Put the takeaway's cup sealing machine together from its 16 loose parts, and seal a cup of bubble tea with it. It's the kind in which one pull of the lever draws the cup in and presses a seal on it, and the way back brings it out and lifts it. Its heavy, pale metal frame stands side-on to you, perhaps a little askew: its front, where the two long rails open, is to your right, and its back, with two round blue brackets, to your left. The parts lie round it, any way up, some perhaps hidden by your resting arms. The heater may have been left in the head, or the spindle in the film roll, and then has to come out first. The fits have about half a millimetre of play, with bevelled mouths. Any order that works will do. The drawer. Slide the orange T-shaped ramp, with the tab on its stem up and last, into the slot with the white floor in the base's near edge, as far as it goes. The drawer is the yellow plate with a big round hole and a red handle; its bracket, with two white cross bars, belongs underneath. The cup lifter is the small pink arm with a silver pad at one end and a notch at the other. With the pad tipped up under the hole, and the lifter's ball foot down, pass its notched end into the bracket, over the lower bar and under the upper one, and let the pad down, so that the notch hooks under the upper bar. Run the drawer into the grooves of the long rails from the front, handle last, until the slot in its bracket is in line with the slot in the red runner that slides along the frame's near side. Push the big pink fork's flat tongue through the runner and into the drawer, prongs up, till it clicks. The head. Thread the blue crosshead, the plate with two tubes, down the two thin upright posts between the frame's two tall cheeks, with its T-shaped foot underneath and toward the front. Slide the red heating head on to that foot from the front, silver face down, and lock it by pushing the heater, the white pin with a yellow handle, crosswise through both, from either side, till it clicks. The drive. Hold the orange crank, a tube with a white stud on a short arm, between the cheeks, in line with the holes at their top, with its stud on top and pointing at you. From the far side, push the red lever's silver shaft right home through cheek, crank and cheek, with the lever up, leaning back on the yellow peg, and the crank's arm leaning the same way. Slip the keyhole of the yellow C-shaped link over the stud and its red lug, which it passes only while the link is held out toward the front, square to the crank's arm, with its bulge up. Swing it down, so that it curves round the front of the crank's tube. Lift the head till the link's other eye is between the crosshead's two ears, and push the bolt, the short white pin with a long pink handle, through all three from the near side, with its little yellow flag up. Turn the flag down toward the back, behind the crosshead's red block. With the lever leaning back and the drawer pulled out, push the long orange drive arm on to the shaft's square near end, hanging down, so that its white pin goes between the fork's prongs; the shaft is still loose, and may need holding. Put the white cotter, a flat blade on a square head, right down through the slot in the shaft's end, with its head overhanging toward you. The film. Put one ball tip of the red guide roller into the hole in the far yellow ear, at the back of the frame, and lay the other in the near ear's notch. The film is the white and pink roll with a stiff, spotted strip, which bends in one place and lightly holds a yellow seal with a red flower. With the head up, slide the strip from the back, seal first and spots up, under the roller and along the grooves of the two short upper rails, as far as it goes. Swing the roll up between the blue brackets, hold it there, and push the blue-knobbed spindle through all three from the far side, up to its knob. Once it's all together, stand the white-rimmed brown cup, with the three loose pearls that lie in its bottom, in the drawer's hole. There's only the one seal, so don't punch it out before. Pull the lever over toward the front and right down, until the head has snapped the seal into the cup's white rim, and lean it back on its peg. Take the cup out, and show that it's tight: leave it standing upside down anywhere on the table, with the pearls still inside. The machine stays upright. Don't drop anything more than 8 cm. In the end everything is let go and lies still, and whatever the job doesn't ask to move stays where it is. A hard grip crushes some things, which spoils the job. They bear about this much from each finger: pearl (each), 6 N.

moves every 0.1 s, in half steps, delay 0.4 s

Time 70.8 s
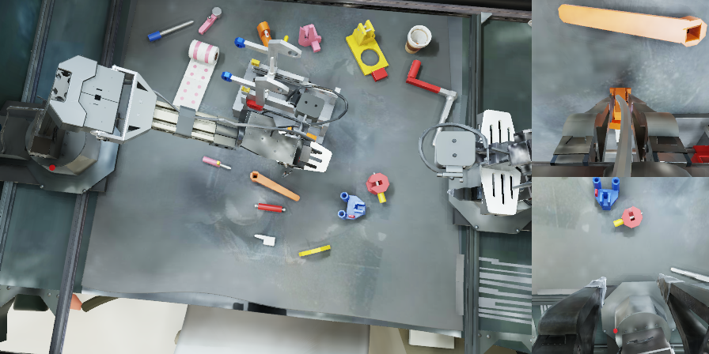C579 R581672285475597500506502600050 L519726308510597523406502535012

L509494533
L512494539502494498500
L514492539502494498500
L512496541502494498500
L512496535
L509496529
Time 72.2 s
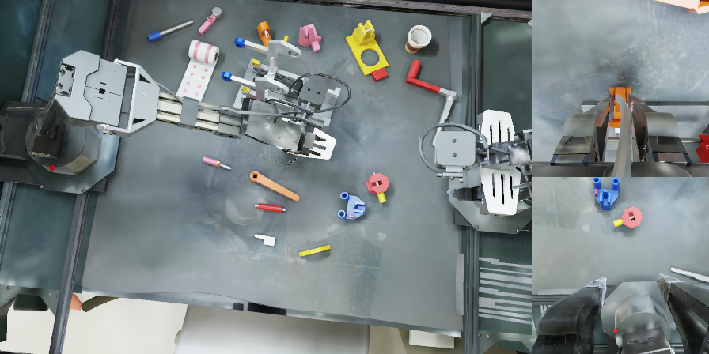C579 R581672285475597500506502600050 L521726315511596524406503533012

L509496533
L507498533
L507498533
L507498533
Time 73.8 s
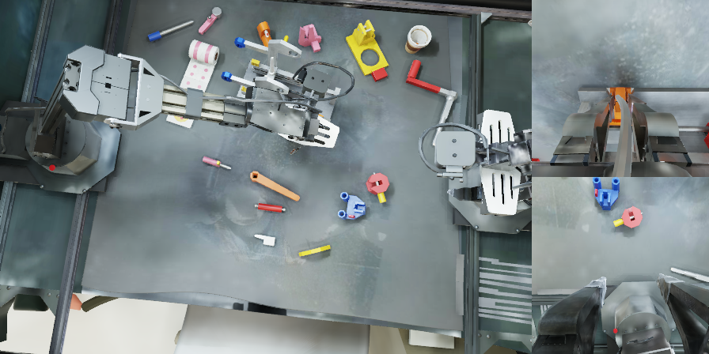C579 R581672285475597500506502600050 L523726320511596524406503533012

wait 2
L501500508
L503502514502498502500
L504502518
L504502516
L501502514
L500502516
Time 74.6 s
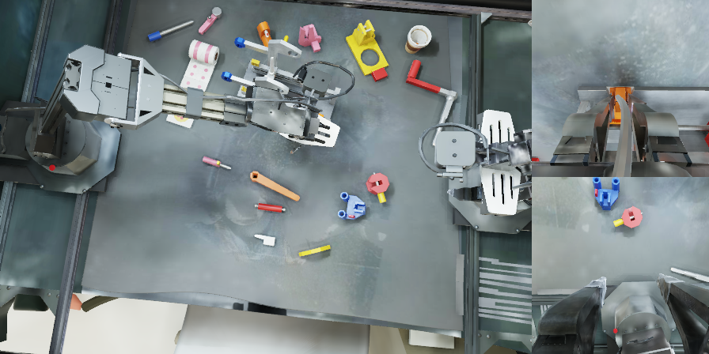C579 R581672285475597500506502600050 L523726321511596524406503533012

L497504514
L497500514
L498500516
L495500515
L497498514
L497496514
L499496514
L501496514
L503496514
L503498514
L504496516
L503500514
L504500516
L503500514
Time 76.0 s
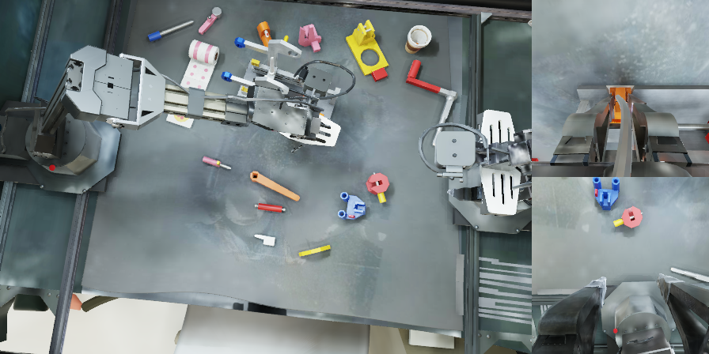C579 R581672285475597500506502600050 L523726321510596524406502533012

L503500514
L501498514
L501498514
L501498514
L501498514
L501498514
L499498514
L499500512
L501498512
L501498512
L499500506
L500500504
L500500502500500500517
L500500502500500500517
L500500502500500500511
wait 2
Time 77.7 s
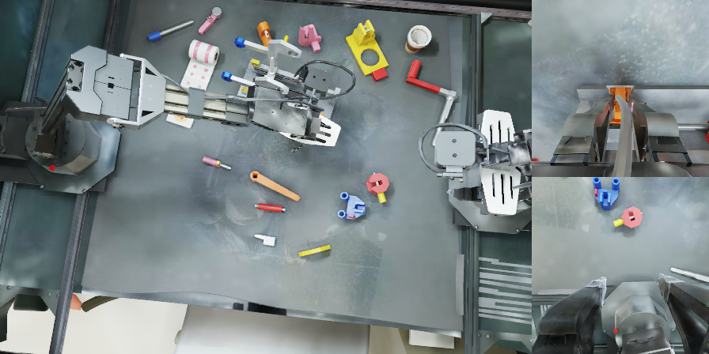C579 R581672285475597500506502600050 L523726321510596524406502533016

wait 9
L498486500
L496472496
L497460492
L501448486
L499404474499500494511
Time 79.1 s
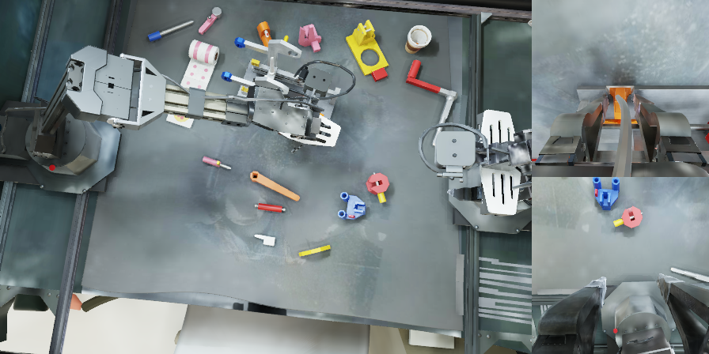C579 R581672285475597500506502600050 L523726321510597524406502533027

L496372460499502492511
L483354447497512488506
L472354439495522486500
L456358440494532482500
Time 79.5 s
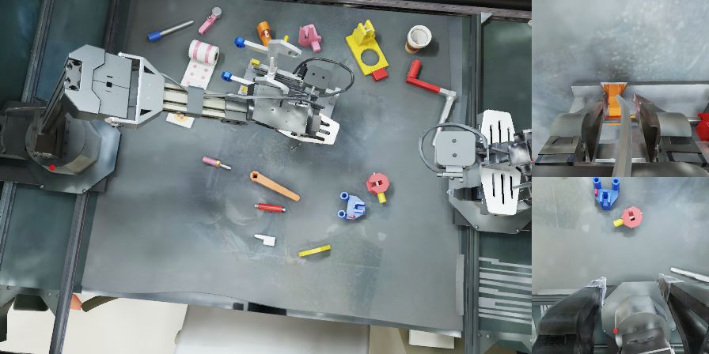C579 R581672285475597500506502600050 L521721322507597525405498532032

L439370450494538482500
L427382475496538480500
L423392498498536480500
L431418517500526484500
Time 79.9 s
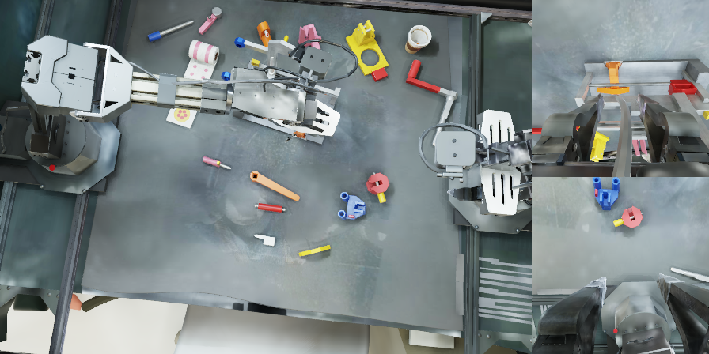C579 R581672285475597500506502600050 L517698319514596524408504540038

L439446530501518488500
L445462534501516490500
L465478514499512494500
L468488521500508496500
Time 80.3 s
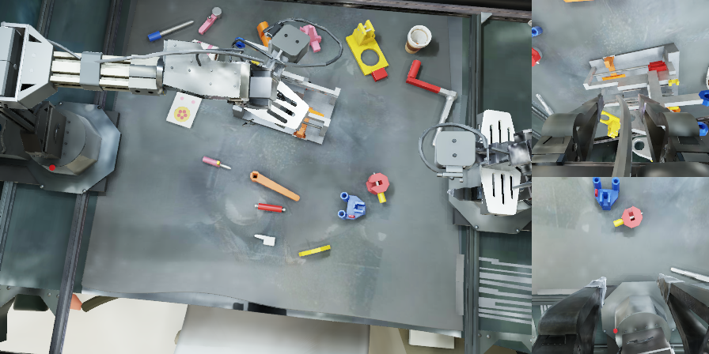C579 R581672285475597500506502600050 L505679321528594520419512558038

L465496530502508498500
L460494544502506496500
L473496529
L475506529500502500500
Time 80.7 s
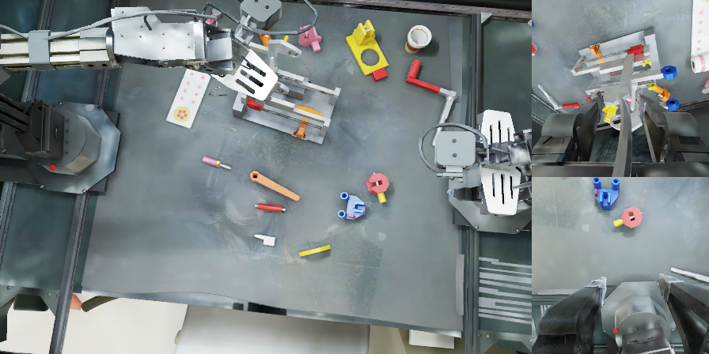C579 R581672285475597500506502600050 L497675329533592520423514562038

L473514533
L468518545500502502500
L479512530
L483518528498500504500
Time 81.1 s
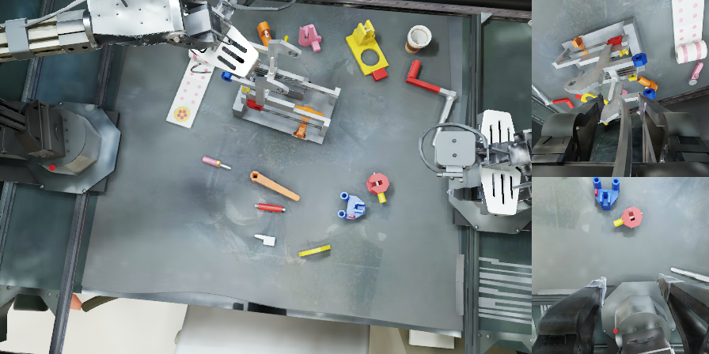C579 R581672285475597500506502600050 L491674340533592522423512563038

L481524532498502504500
L477534547499500506500
L485526532
L489534529497500506500
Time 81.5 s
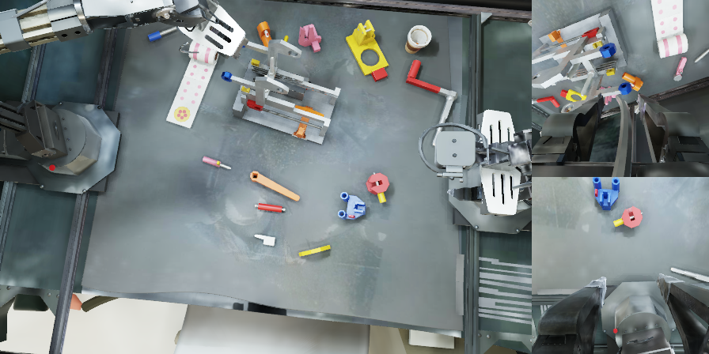C579 R581672285475597500506502600050 L485676350531592524422510562038

L489544531495502509500
L484552542495500511500
L491540529495500507500
L490544525495500509500
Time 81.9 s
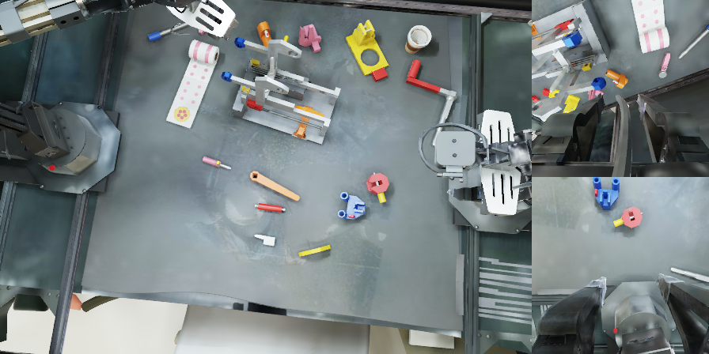C579 R581672285475597500506502600050 L480679359528593526421507561038

L491550529493502509500
L486558542493500511500
L492544525493500507500
L496546522493500507500
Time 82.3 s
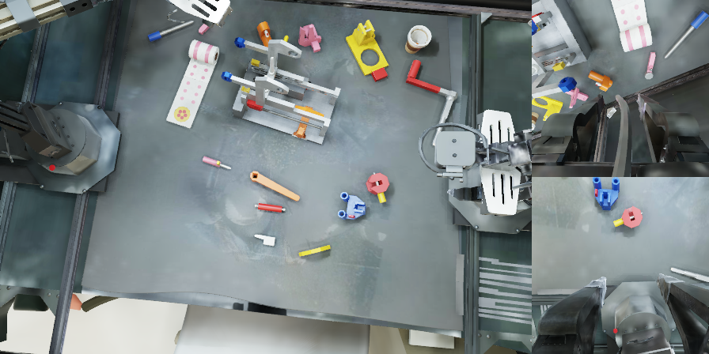C579 R581672285475597500506502600050 L476685369522594526420503560038

L499552528491504507500
L494560537491502509500
L501542526492500505500
L508544521494502503500
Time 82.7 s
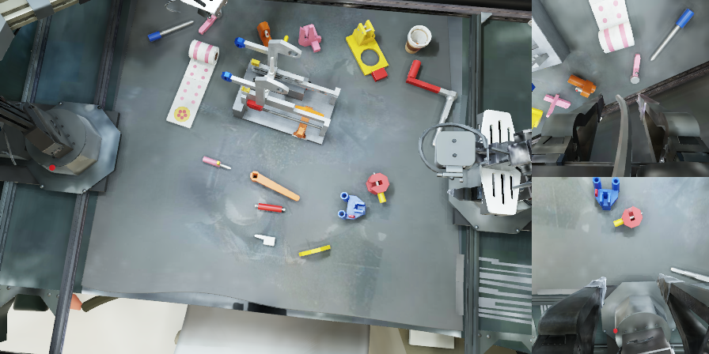C579 R581672285475597500506502600050 L471692377516596524419499558038

L512556523494504503500
L509564525494504503500
L510544517
L519540506
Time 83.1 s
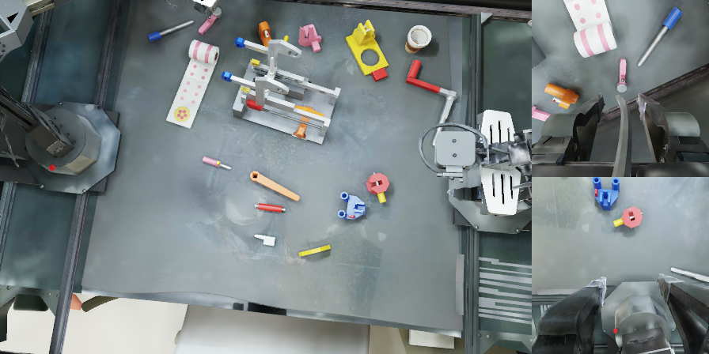C579 R581672285475597500506502600050 L467701384510598520419496558038

L526542495
L525542493
L521540488
L519534486
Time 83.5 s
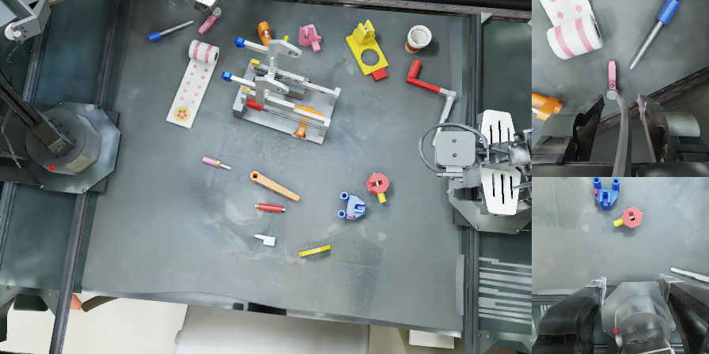C579 R581672285475597500506502600050 L465710390507598518419495558038

L518530484
L517528484
L515526484
L515526484
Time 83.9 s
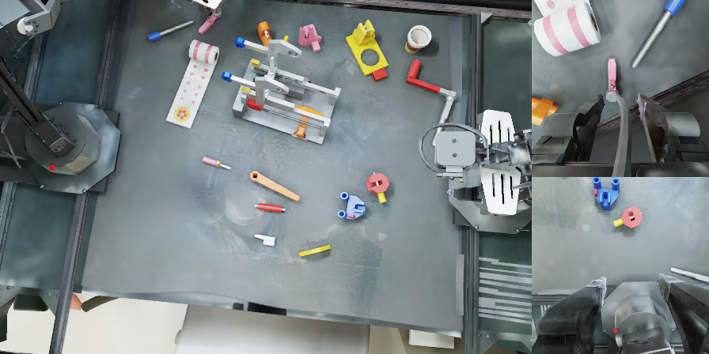C579 R581672285475597500506502600050 L467715391508598518419496559038

L515524484
L516520482
L514514480
L514510480
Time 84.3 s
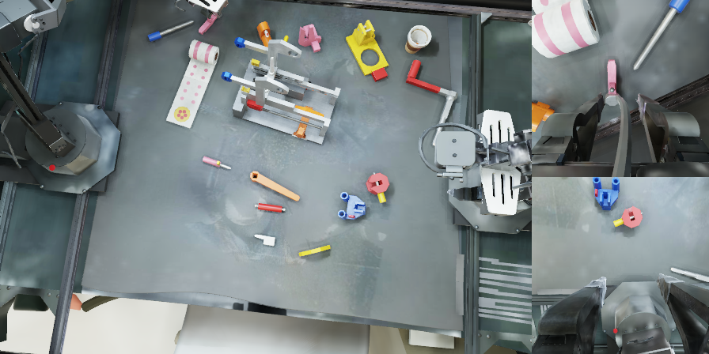C579 R581672285475597500506502600050 L467718392508598518419496559038

L514508480
L514508480
L514508480
L514508482
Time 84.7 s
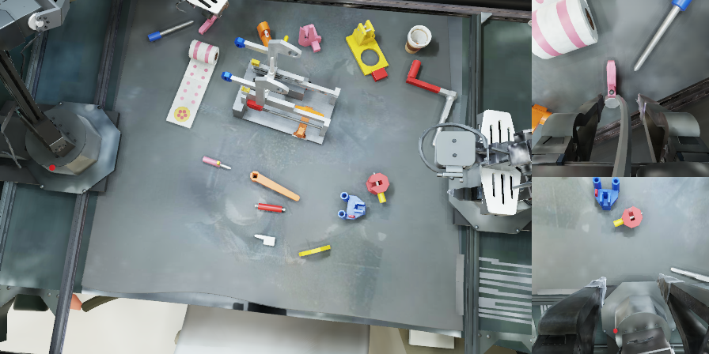C579 R581672285475597500506502600050 L468720392508598518419496559038

L514508480
L514508480
L514508480
L514508480
L514508480
L514508480
L513506485
L513506485
L513506485
L511504487
L509502489
L505502491
L507502491
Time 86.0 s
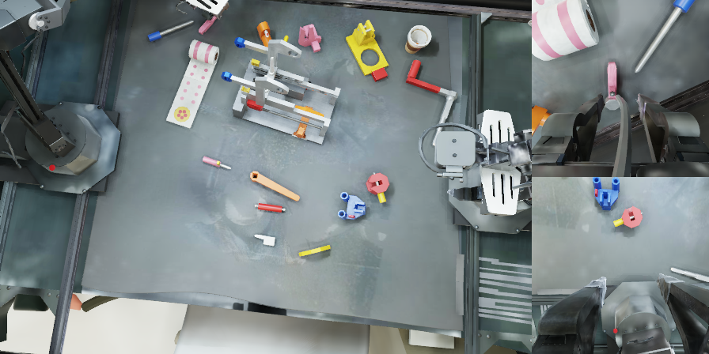C579 R581672285475597500506502600050 L468721392509598518419497559038

L505500493
L505502493
L507498493
L505502493
L507498493
L505502493
L505508493
L508512495
L508514495
L510516495
L508516495
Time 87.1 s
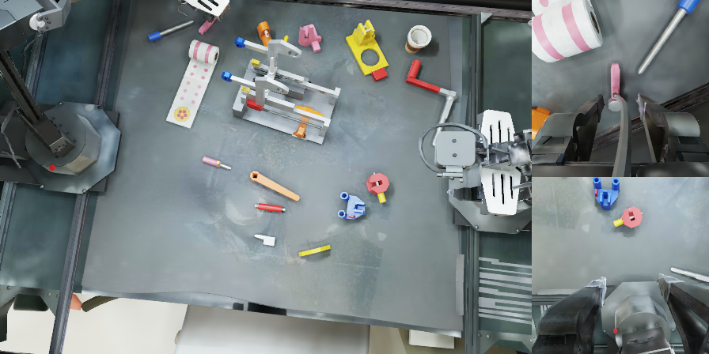C579 R581672285475597500506502600050 L468721391509598517420497559038

L508516495
L508516497
L510516497498500500500
L508516495
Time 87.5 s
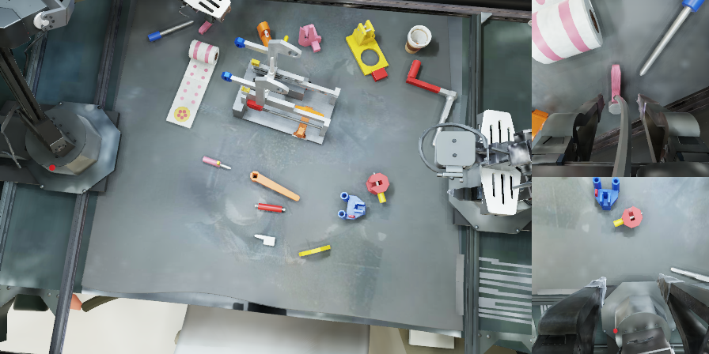C579 R581672285475597500506502600050 L469724391509598517420497559038

L508514497
L510512499
L510510501
L510512501
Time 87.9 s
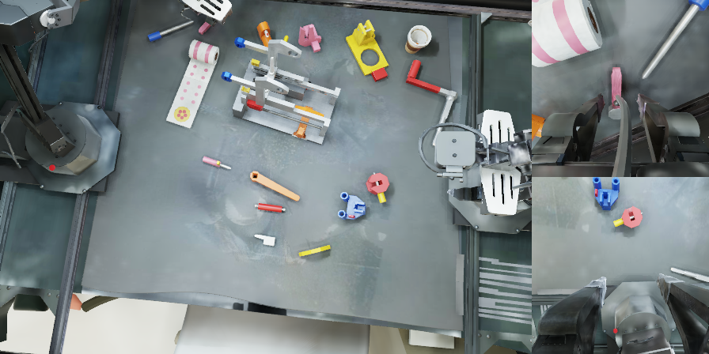C579 R581672285475597500506502600050 L469727391508598516419497559038

L510512501
L510512501
L500500500
L500500500
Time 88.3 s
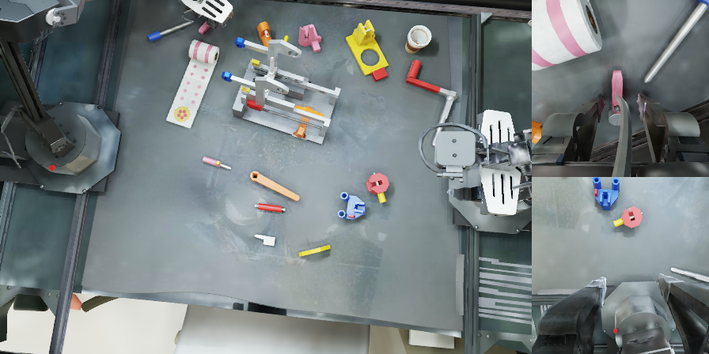C579 R581672285475597500506502600050 L469729392508598516419497559038

hold
hold
L506502497
L510500497
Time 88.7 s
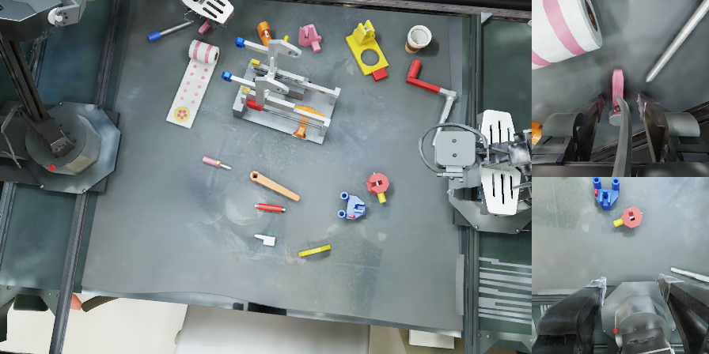C579 R581672285475597500506502600050 L470730392509598516419497559038

L508500499
L506502497
L506502499
L508500499
L508500497
L508500499
L506502499
L508500499
L508500499500500500462
L506502499500500500462
L506500499500500500477
L506498499502500500490
L504500500500500500490
L504500500500500500490
hold
